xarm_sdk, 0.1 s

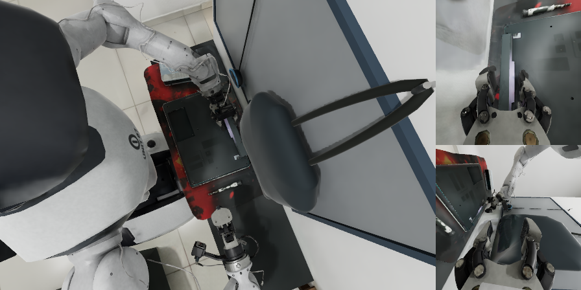R 241 -217 226, 0 100 0, 0 0 100, 61. L 390 59 59, 15 -83 -54, -98 -4 -21, 45. Camera 266 -138 967, 6 15 -99, 94 -35 0
right.set_servo_cartesian([240.5, -216.5, 225.7, 90.2, 0.2, 179.8])
right.set_gripper_position(434)
left.set_servo_cartesian([390.3, 58.8, 58.5, -158.9, -54.5, -105.3])
left.set_gripper_position(318)

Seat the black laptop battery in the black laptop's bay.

right.set_servo_cartesian([240.5, -216.7, 225.7, 90.3, 0.1, 179.8])
right.set_gripper_position(439)
left.set_servo_cartesian([375.1, 58.0, 85.6, -157.8, -54.8, -106.2])
left.set_gripper_position(323)
